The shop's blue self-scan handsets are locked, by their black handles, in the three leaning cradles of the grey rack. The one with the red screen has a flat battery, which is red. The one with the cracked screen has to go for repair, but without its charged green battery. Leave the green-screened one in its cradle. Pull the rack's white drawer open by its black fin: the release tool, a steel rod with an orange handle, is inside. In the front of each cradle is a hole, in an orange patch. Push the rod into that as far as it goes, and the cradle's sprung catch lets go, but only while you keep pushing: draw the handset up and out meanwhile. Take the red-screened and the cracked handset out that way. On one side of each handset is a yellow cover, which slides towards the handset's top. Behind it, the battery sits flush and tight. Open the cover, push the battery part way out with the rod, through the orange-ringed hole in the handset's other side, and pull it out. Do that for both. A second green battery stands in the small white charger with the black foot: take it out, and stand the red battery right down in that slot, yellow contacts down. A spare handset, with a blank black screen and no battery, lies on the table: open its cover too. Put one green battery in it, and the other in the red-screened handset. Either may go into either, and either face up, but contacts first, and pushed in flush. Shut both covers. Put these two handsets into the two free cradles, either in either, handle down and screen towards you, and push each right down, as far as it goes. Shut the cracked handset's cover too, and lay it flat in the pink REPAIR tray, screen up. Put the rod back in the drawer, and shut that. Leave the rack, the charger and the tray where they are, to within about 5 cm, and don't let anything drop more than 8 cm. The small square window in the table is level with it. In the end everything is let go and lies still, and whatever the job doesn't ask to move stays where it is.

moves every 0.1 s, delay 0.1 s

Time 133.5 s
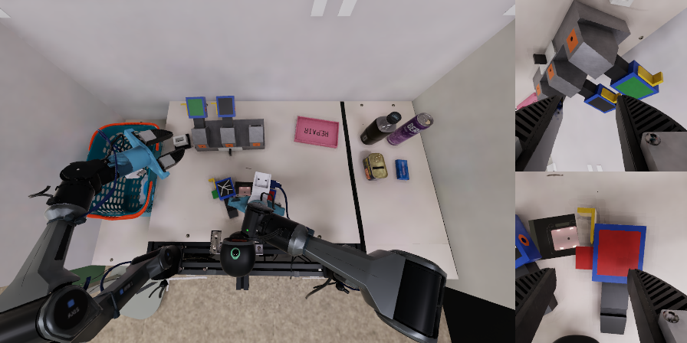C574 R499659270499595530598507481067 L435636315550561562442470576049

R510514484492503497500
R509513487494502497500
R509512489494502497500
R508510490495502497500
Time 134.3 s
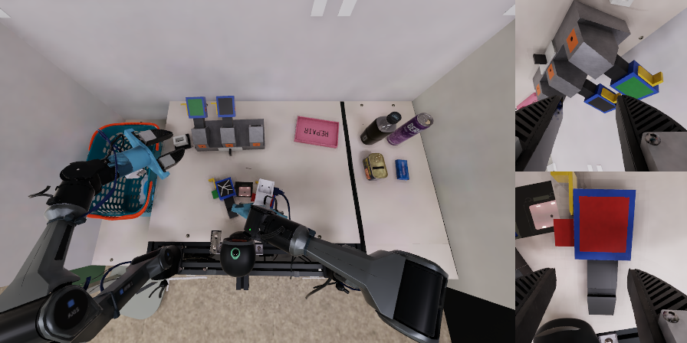C574 R502663263501598519597504477067 L435636315550561562442470576049

R506508497497502497500
R506507498498501497500
R506507498498501497500
R506507499498501497500
R506507499498501497500
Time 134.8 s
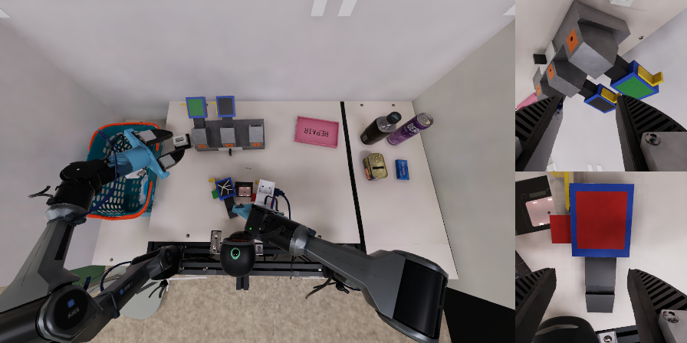C574 R502664262501598518597503477067 L435636315550561562442470576049

R505505499499501497500
R504503499
R502502499
hold
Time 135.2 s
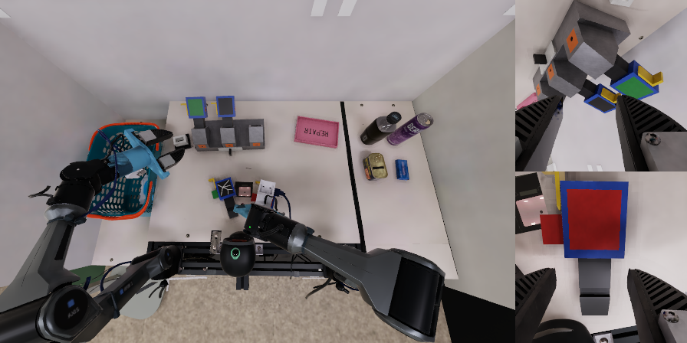C574 R503665261504599516597500476067 L435636315550561562442470576049

hold
hold
hold
R499509500497500501500
R499518500494499502500
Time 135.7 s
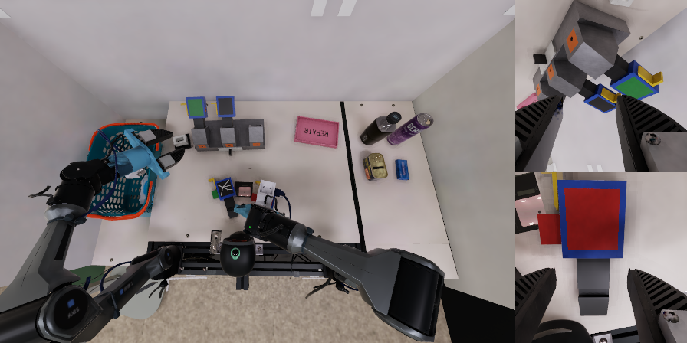C574 R504666261504599516597500476067 L435636315550561562442470576049

R499524500491499503500
R497526500490499504500
R496517501493499504500
R496508501497499503500
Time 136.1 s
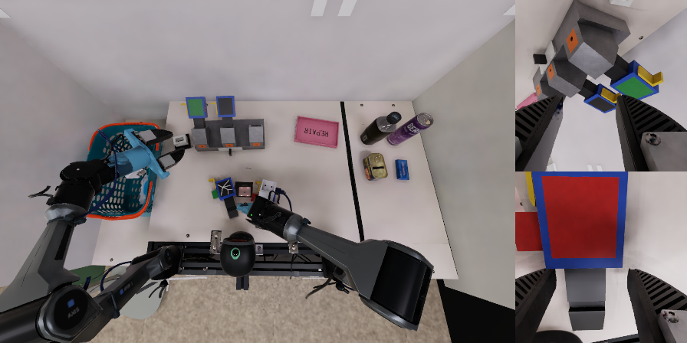C574 R505674261503600505597498475067 L435636315550561562442470576049

R496501501
R496500501
R497500501500500502460
R497500501500500502460
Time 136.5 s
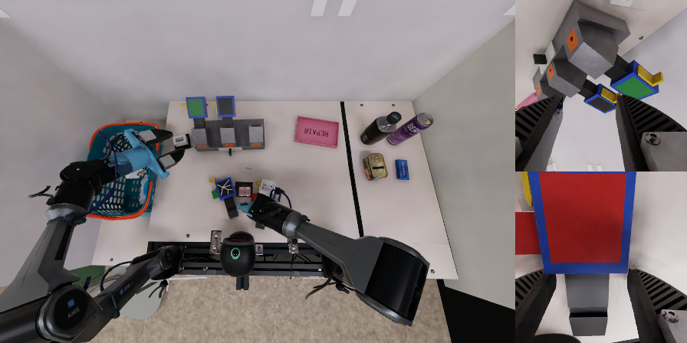C574 R504674261502600505597499476061 L435636315550561562442470576049

R498499501500500501460
R499499501500500501465
R500500501500500501465
R499499501500500500465
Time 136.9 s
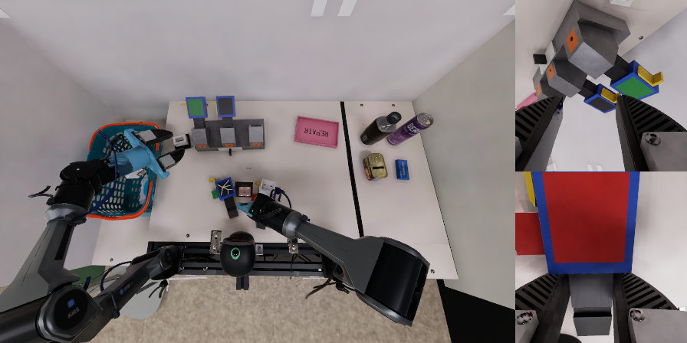C574 R504674261502600504597499476036 L435636315550561562442470576049

R500484501507500499490
R500469501514500497490
R499471502513500498490
R503472516511496501490 L515502496500504499500
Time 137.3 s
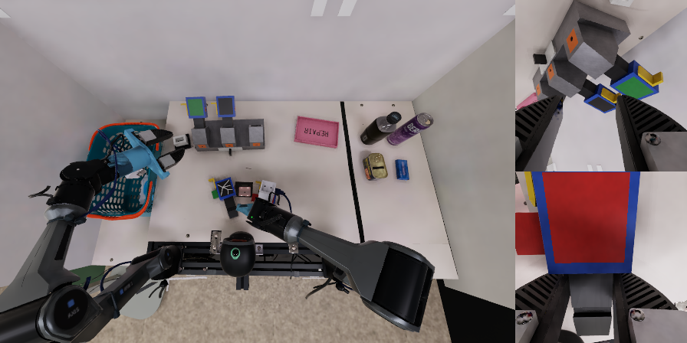C574 R504671260503599510597499476036 L435636315550561562442470576049

R506474530508492504490 L530503492499509498500
R509472539507489505490 L541505488499513497500
R506478530506491504490 L533505489499510497500
R505477531506490504490 L534507487498510497500
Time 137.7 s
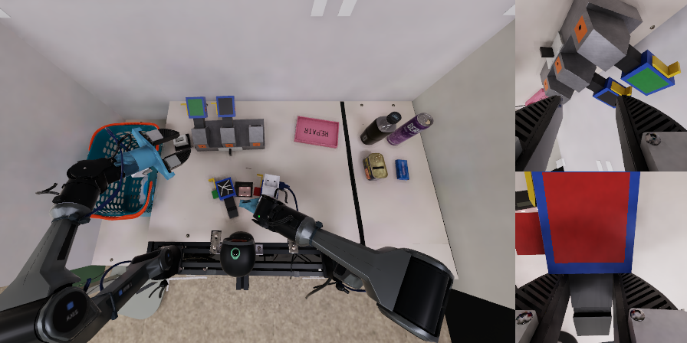C574 R508664269500599517599503484036 L442636314556559558448470580049

R506475534506489505490 L539507486498512496500
R508471540506487507490 L545508484498514496500
R507469541506487508490 L547508483497515496500
R506469541506486508490 L547507482497515496500
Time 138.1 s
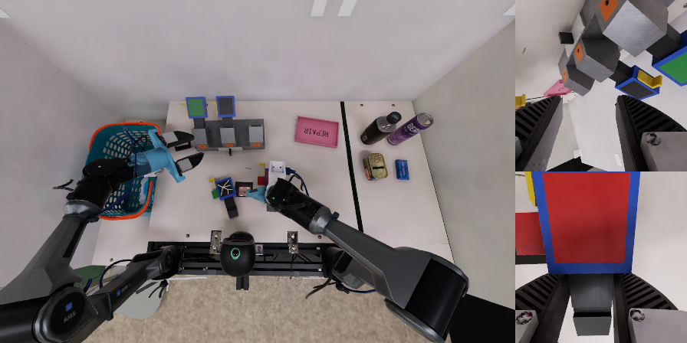C574 R512660277496598519600506493036 L453637311563558552456472585049

R506469541506486508490 L546507482497515496500
R502475529505490506490 L547506482497515496500
R498482516504494504490 L548506482497515495500
R496487507503497503490 L546504483498515495500
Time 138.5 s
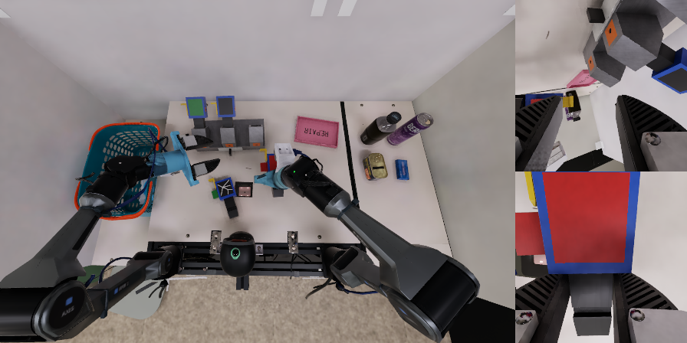C574 R515654288487597520599512507036 L468640306573557538470477593049

R496489504503499502490 L546502484499515496500
R496489504503500502490 L545501485499515496500
R496489505503500502490 L543501485499514496500
R496491504503500502490 L531500488499510497500
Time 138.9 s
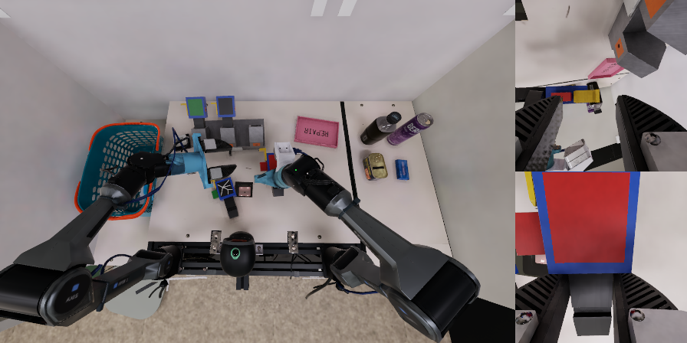C574 R515653288486597520599512507036 L482641302580555526483479596049

R497493503 L526500489499509497500
R498496502 L524499489499508498500
R498498501 L523499489500508498500
L521499489500508498500
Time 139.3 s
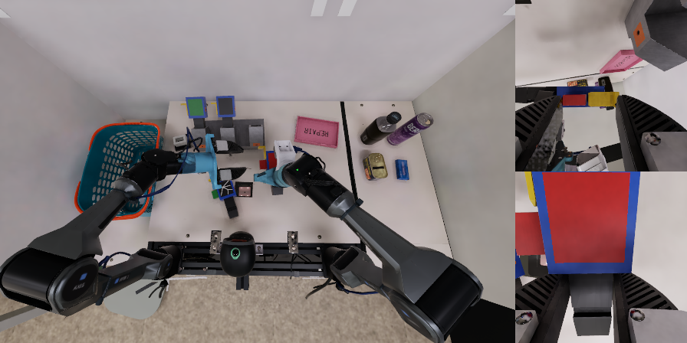C574 R514652289485596522599514507036 L489642300582553520490480597049

L517499491500507498500
L515499492499506498500
L514499492499505498500
L514499491499505498500
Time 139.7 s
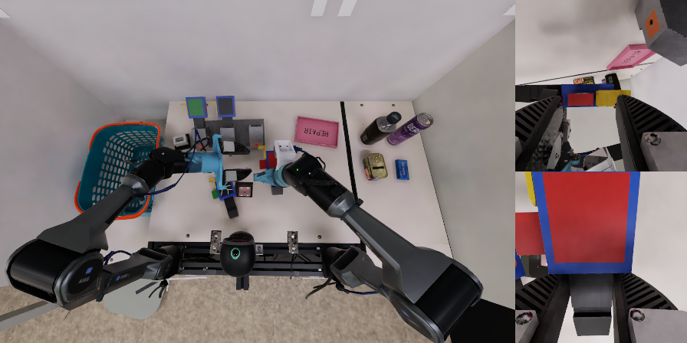C574 R514652289485596522599514507036 L493642299583553516494481598049

L513498491499505498500
L512498492500505498500
L509498492500504498500
L507498493500503499500
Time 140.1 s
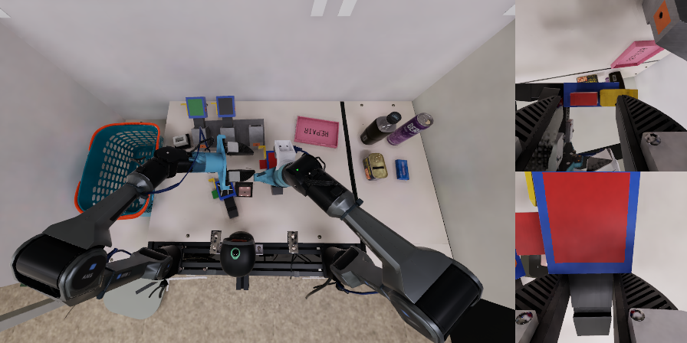C574 R514652289485596522599514507036 L495642299584552514496481598049

L505498493500503499500
L504498494499503499500
L504498494
L504498494
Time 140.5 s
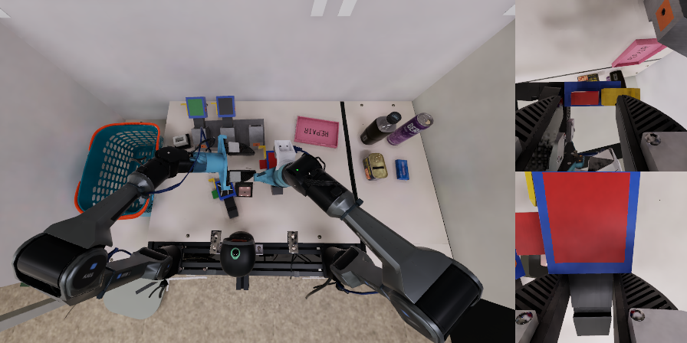C574 R514652289485596522599514507036 L496642298585552513496481598049

L503499495
L502499496
L501500498
hold
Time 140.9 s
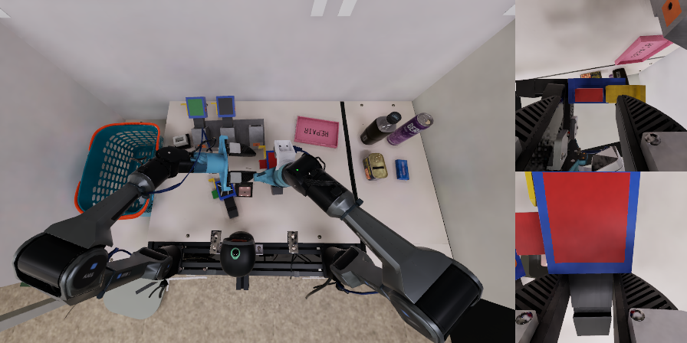C574 R514652289485596522599514507036 L497642297585551511498481598049

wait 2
L506504501
L512508503500499500500
L517510504
L518510508501496500500
